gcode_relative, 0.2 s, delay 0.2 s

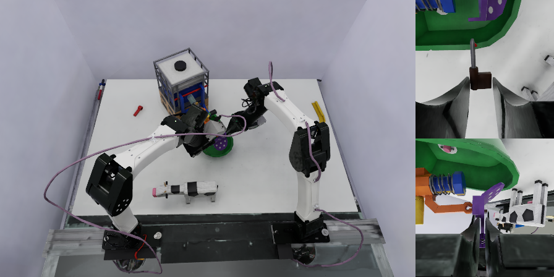R 355 -52 151, -11 51 -85, -86 -49 -18, 5. L 296 70 132, 29 -36 -89, -88 -47 -9, 30. Camera -169 60 981, 52 -3 -86, -3 -100 2

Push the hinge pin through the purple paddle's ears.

T1 G91 G1 X0.0 Y0.0 Z0.0 A0.0 B0.0 C0.0 S0.0
T2 G91 G1 X0.6 Y-1.3 Z0.3 A0.2 B-0.1 C0.0 S0.0
